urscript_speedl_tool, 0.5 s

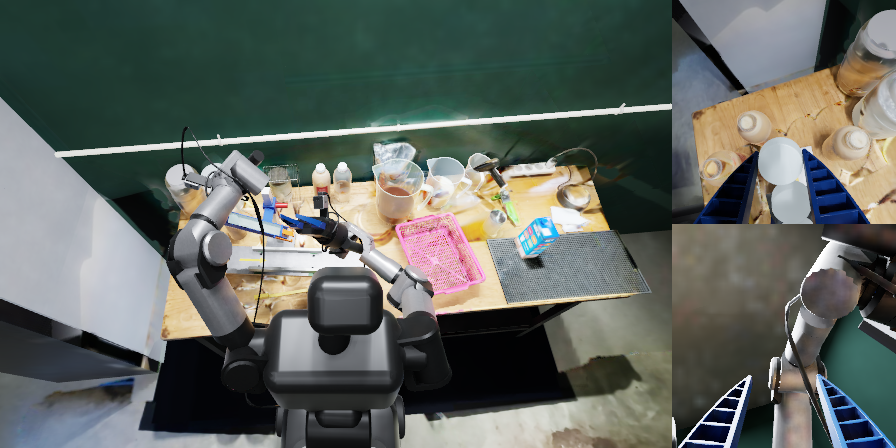R -141 845 522, -55 -82 -16, -82 49 31, 55. L -433 959 623, -64 77 7, 17 5 98, 38. Camera 1344, -1 86 51, 100 2 0

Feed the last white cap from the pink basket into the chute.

speedl(in_tool([0.000, 0.000, 0.000, 0.00, 0.00, 0.00]), a=5) # right
rq_move(115) # right
speedl(in_tool([-0.056, 0.008, -0.005, 0.00, 0.00, 0.00]), a=5) # left
rq_move(200) # left
